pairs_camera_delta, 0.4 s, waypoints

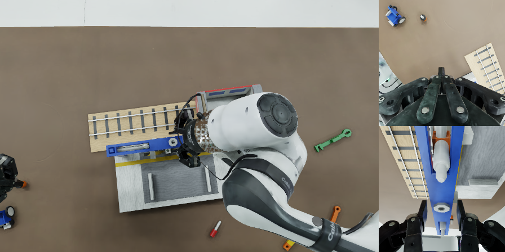R -38 42 677, -50 16 85, 12 99 -12, 42. L -395 130 596, -1 15 99, 37 -92 15, 0. Camera 873, 1 -15 -99

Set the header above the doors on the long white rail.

R: position x=+19 y=-7 z=-39 rotation rx=+0.0 ry=+0.3 rz=+0.0 grip=-1 | L: position x=+0 y=+0 z=+0
